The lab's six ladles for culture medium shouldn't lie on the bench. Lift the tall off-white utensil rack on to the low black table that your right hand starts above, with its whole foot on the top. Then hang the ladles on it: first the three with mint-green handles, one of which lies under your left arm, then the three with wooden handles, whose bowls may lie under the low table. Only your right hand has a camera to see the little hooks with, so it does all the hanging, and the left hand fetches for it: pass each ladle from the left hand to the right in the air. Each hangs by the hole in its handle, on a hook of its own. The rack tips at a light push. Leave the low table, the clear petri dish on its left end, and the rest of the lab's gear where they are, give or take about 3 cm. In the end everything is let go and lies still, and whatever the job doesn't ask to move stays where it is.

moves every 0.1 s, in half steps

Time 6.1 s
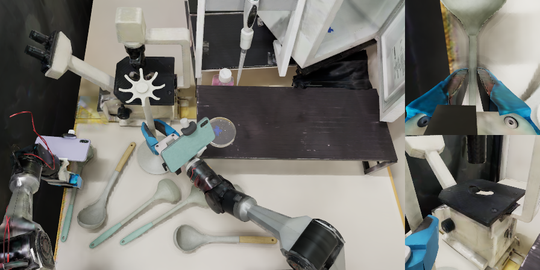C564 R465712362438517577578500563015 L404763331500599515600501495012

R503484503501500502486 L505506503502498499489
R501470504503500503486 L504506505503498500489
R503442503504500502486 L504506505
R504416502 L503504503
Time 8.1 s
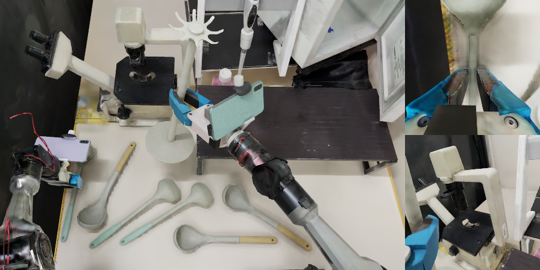C564 R488669362440517578579522557015 L404763331500599516600501495011

R566388507510508521490 L503504503
R570396509511510517490 L503504503
R574406510513512512490 L503504503
R576416512513512510490 L503504503
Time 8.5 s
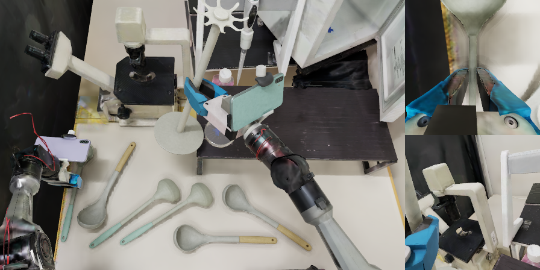C564 R497661365443514581581524554015 L404763331500599516600501495011

R577426511511514507490 L503506503
R578434512512514505490 L503506503
R578438512511514504490 L503504503
R581442512511514501490 L503504503
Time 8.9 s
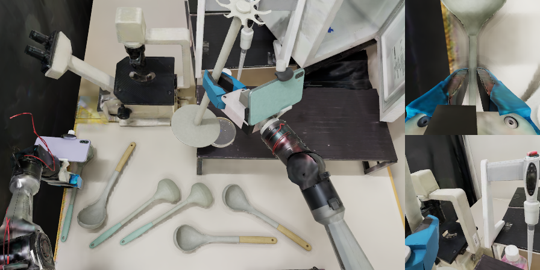C564 R509660369448515584585521549015 L404763331500599516600501495011

R580444511511514501490 L503504503
R579446509511516501490 L503504503
R577446511511516501490 L503504503
R577446511511516501490 L503504503
